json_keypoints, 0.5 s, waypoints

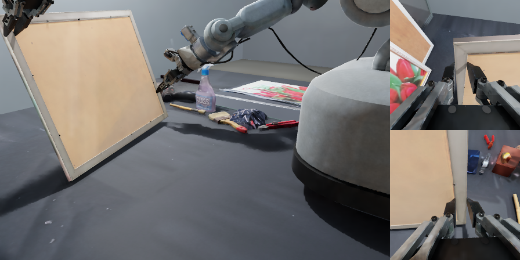R 578 50 120, 73 15 -67, 20 -98 0, 20. L 548 525 340, 71 15 -69, 21 -98 1, 20. Camera -171 845 383, 56 -75 -36, -80 -60 0
{"right": {"points": [490.1, 32.5, 199.8, 573.6, 69.9, 119.6, 581.7, 30.4, 119.7]}, "left": {"points": [462.7, 507.4, 422.0, 552.5, 505.4, 339.9, 544.2, 544.8, 339.6]}}

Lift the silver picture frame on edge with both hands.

{"right": {"points": [459.5, 38.2, 175.8, 557.5, 65.5, 111.3, 560.9, 45.8, 111.3]}, "left": {"points": [409.5, 501.4, 415.4, 511.0, 508.9, 351.0, 507.5, 528.6, 350.9]}}
